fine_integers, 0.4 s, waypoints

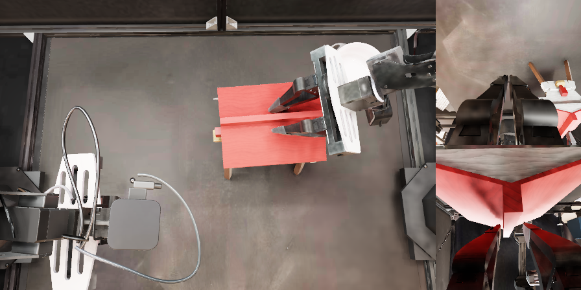R 145 -90 222, -7 70 -71, -100 -9 1, 25. L -3 140 241, 0 -30 -95, 100 0 0, 0. Camera 4 -1 705, 20 1 -98, -1 -100 -1
14467,-9024,22187,-18564,16989,7747,2457,-275,13997,24115,20572,20551,-3132,0

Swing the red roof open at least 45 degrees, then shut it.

14397,-12669,26288,-19664,16554,6818,2612,-266,14005,24118,20572,20550,-3130,0
